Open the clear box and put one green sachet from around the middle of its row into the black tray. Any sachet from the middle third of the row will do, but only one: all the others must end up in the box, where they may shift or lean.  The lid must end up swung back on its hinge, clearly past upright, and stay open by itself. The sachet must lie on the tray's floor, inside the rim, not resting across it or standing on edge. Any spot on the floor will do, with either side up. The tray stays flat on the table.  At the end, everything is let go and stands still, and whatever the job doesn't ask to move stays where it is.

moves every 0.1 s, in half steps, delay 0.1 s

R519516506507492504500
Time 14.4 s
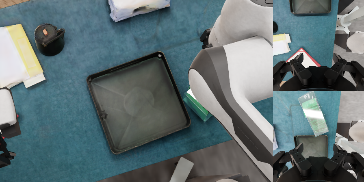C574 R545677315500600498531498405085e581592203 L427679275504600498533497406085e462592165

R540532512512486508500
R570558516523476513500
R595578517529470517500
R607588512534464518500
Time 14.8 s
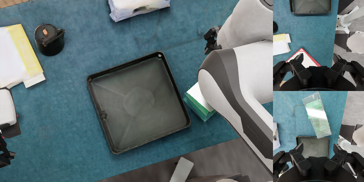C574 R550681318496600504538505408085e583592202 L427679275504600498533497406085e462592165

R607590510536462519500
R602588509538462519500
R595586509538462519500
R581580507534464518500
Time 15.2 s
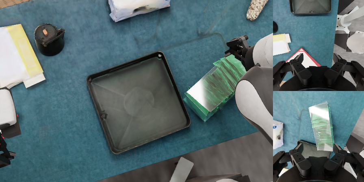C574 R567693323484597519552525418085e588595199 L427679275504600498533497406085e462592165

R569576507533466516500
R548574508522476511500
R527574508513484504500
R507564506504490499500
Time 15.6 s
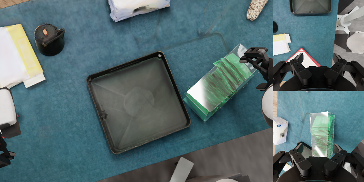C574 R579704324471591531559542431085e594596200 L427679275504600498533497406085e462592165

R496556505501494496500
R495540503
R496526501
R498516499
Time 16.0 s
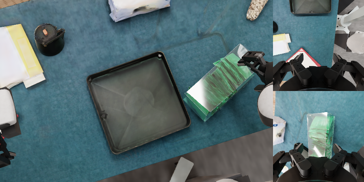C574 R579710325471591531562542433085e596594207 L427679275504600498533497406085e462592165

R498510499
R496508499
R496506499
R495506496
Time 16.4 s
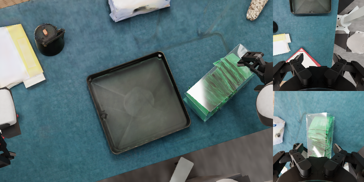C574 R579711325472591531562542434085e596593209 L427679275504600498533497406085e462592165

R495506496
R497504497
hold
hold
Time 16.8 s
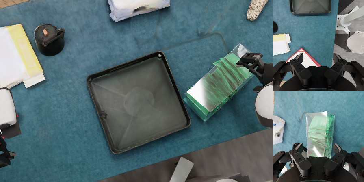C574 R579712325471591531562542434085e597593209 L427679275504600498533497406085e462592165

hold
hold
R496520507
R492542512
R489556518
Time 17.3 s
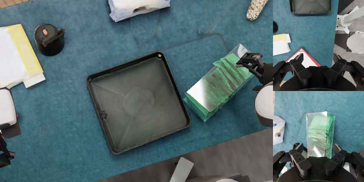C574 R578713325471590532562543434085e597593211 L427679275504600498533497406085e462592165

R486562521
R486550525495500496500
R485536529495500494500
R488518536495500494500
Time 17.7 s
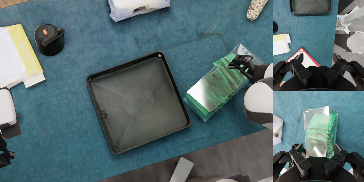C574 R575721327470590532561544434085e600591223 L427679275504600498533497406085e462592165

R486508540497500495500
R488502536
R489500532497500495500
R493500523
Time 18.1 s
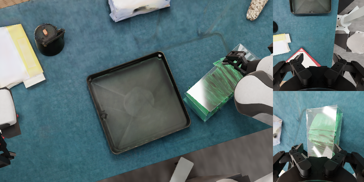C574 R572723331471591531562542434085e599589232 L427679275504600498533497406085e462592165

R497498518
R500494515
R501488513
R499476510
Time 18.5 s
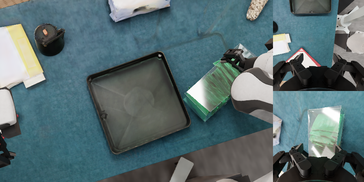C574 R572723332472591530563541434085e598589234 L427679275504600498533497406085e462592165

R497468510
R498460508 L522506504505506497500
R496456507 L543512510507512496500
R490448514494502500500 L582524518515522492491
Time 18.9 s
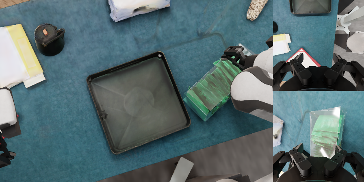C574 R571721333473591531563541434085e597588233 L427679275504600498533497406085e462592165

R482440520490502497500 L613536520520530489491
R471438529488500492500 L634544520524536488489
R464438538486498490500 L639548515529538487494
R456448545486490483500 L639546515529538487490
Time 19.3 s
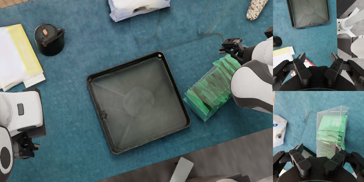C574 R569714336474592529564539433085e594588229 L440682280508600504522502402074e459593163

R452458551483484479500 L638546513529538486494
R449476554481476472500 L635544514529538486491
R446490557478472467500 L635544514529540486495
R447506555478470467500 L633546516529540487490
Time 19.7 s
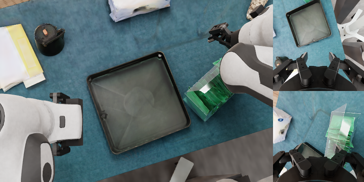C574 R560707342477595522571532438085e590586232 L461688284517597515504515401062e453594160

R451514555478470467500 L634548518527540487494
R461520547482468470500 L634550520524538488491
R469520541485466473500 L633552522524538488495
R480516527488460478500 L633554524524538488488
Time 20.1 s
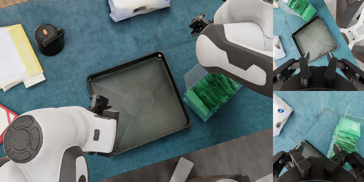C574 R550708349488599511585516450085e579585244 L484694288529592527484532407049e444591167

R485508516489456480500 L630556525522538488493
R494498498490446485500 L628558527522538490489
R502490486492438485500 L628556533523538492495
R523490469493434488484 L631556538525538493491e574484677
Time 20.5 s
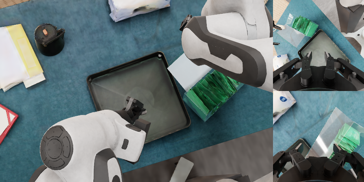C574 R547710351494600506596508472085e573585250 L505700290543585531471546416036e439586187

R542492456495434488484 L633554543526538495494e619494649
R560494443494432492467 L632554549529540494489e647502618
R577496429495430494477 L636554554531542492494e661510599
R585496421495428496462 L631556557529536494495e660518586
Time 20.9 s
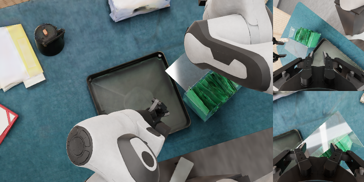C574 R552712347498600503600502506066e575585249 L519706293552580531461554425025e447584205

R585494416497428497468 L625558559523528494500e652526577
R578496418497428497460 L605564562515518498500
R570498422499430498470 L580568563508508502500
R553510438498448499473 L560564559503504503500
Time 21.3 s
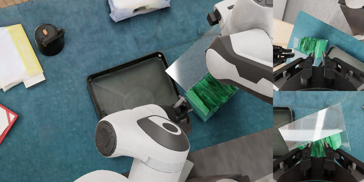C574 R563713338500600501591500542029e583585242 L536712298558575531454562436022e465587214

R539520451498466499483 L551558554
R525532470500482500488 L540546543e577532529
R517540484501490498500 L532538534e563528518
R512540493501494496495 L521524523
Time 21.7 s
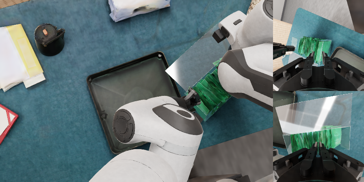C574 R568717331498600499582502557004e588586238 L542719305558576531453562437022e476591220

R511538497 L515514513
R506528500 L508506507
R506516502 L505502504
R504508501 L506500502
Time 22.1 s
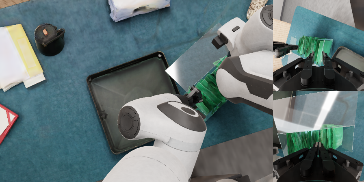C574 R569722330499600500581501559002e586585241 L544722307557576531452562438022e481593221

R504502501 L504502501
R504500501 L504502501
hold
hold
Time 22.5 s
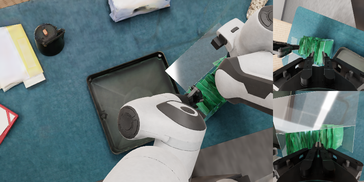C574 R569723330500600500581500559002e585585242 L545722307558575532453562437022e481593221

hold
hold
hold
hold
R499500502502500501499 L499512502501500498510
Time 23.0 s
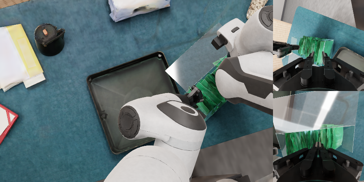C574 R569723330500600500581500559002e585585242 L545722307558575532453562438022e482593222

R496502501503500503499 L501522504501498498510
R494504500505500504499 L504530507500498500511
R493508496507500506499 L506532508
R492508493505498506499 L509528511
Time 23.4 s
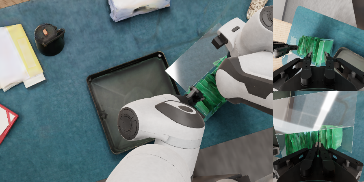C574 R569723331499600501581500559002e585585242 L545724308558575532454563438035e483594222

R494506492 L509524511
R494504492 L506516508e528512498
R493502494 L505508506e520508495
R493502494 L501504502
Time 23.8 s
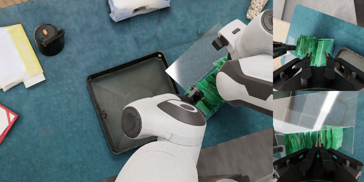C574 R569723331498600503581500559002e585585242 L546727309558575532453563438036e487596223

R493500494
R495500496
R497498497
R496496499
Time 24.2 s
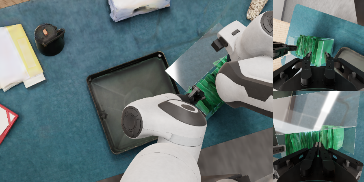C574 R569724331497600503580500560002e585585242 L546727309558575532453563439036e488597223

R498496499
hold
hold
hold
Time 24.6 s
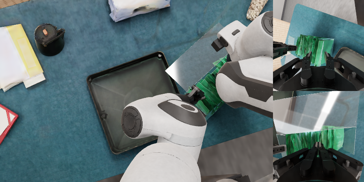C574 R568723331497600503580501560002e586585241 L546728309558575532453563438036e488597223

hold
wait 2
R506510493497500497499
R512518487493500494499
R515528484492500491499
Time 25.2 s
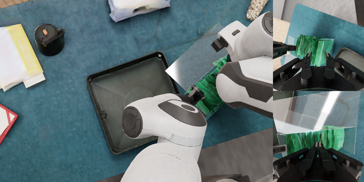C574 R568724330496600503580501559002e586586241 L546728309558575532454563437036e488597223

R519534485491500489499
R517532490493500490499
R515530498494500492499
R507522498498500493499
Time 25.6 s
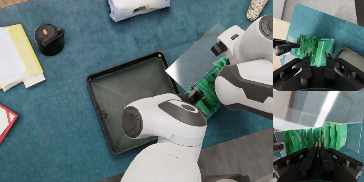C574 R569726328498600500580501559002e584585243 L546728309558575532454563437036e488597223

R500522492498500493499
R492522485498500493499
R486522477498500493499
R477520471498500493499
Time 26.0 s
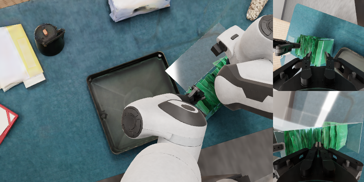C574 R569727328498600500580502559002e584585243 L546728309558575532454563437036e488597223

R471520463498502493499
R470520460497502495499
R473520457
R482520461
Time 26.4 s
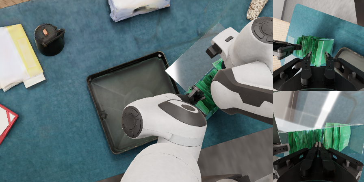C574 R566727326499600500580501560002e584585242 L546728309558575532454563438036e488597223

R489520468497502495499
R494520471497502495499
R497522474497502495499
R499520475497502495499
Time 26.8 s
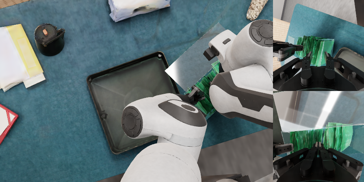C574 R564727325498600500580501560002e585585241 L546728309558575532454563438036e488597223

R498520477497502495499
R498520477498502493499
R498520477498502493499
R506520485498502493499 L499502498
R514520494497502495499 L497504497
R521520500497502495499 L497506497500500500492
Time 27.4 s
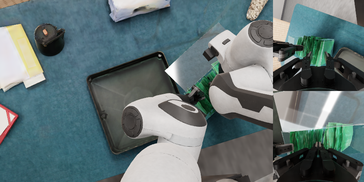C574 R564727324499600500580501560002e585585241 L546728309558575532454563437036e488597223

R529520508497502495499 L495510494500500500492
R535520516497502495499 L493510494500500500491
R539520522496502493499 L493512494e517504486
R540520526496500493499 L494510492502500499494e519506485
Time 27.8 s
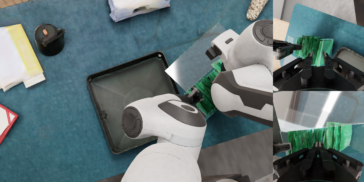C574 R566727325497600500581502559002e585585242 L546728309558575532453562437025e488597223

R539518530496500491499 L494512492
R539518530496500491499 L498510491
R539518532498500491499 L499506496
R539518532498498491499 L499504498
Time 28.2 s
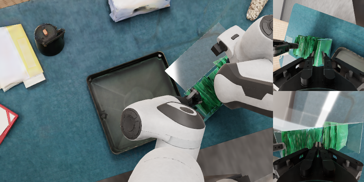C574 R569727328497600500581503559002e584585244 L545730308557575532453562438020e490597221

R541520533498498491499 Le515504484
R542520533499498489499 Le518504482
R542522533499500489499 L499504498
R542522533499500489499 L499504496
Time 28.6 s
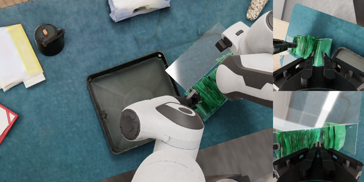C574 R572727331496600500581504559002e582585247 L545730308558575533454563438020e492598220

R543524531497500489499
R540522526498500487499
R536522521498498485499 Le509502490
R534522518498498485499 Le509502490
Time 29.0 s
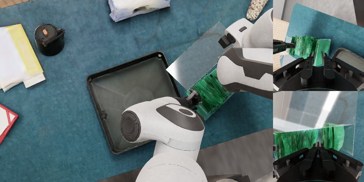C574 R573727333495600500581505559002e580585249 L545730308558574533454563438020e493598219

R533522516498498487499
R532522513498500487499
R532522513498500487499
R532522513498500487499
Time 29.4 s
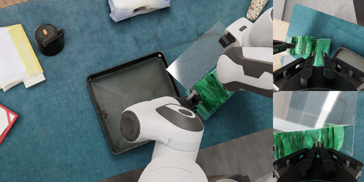C574 R574727334495600500581504559002e580586249 L545730308558574533453564439020e493598218

R532522513498500487499
R532522513498500487499
R524508509498500487499
R515496504498500487499
R508480502498500487499
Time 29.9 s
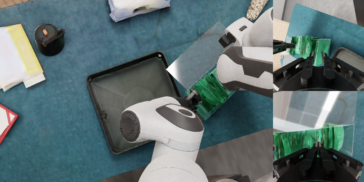C574 R574727334495600500580504559002e580586249 L545730308558574533454564438020e494598218

R499466502498500487499
R481460494496504501499
R466458488494506513499
R453468476491508524499
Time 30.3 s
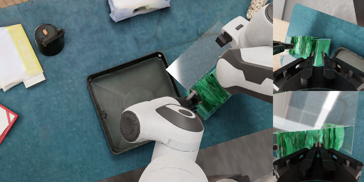C574 R572725333498600499580503560002e582585247 L545730308558574533454564438020e494598218

R440478468488508534499
R442490464486506535499
R447500462486504533499
R468508466488502519499
